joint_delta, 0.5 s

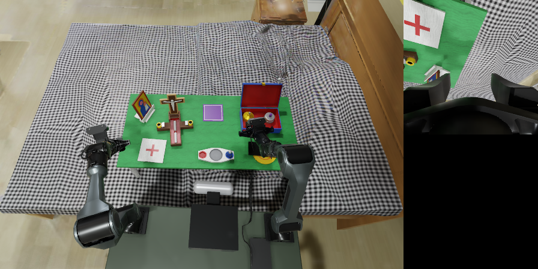R joints 9 119 -47 -5 -35 4, 481 -211 338, 84 17 -51, -20 98 0, 34. L joints 20 68 -42 2 39 -1, 263 397 459, 49 18 -85, -34 94 0, 61. Camera -138 21 1347, 47 1 -88, 5 -100 2

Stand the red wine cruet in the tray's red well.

R505533477508489493501 L500500500500500500501
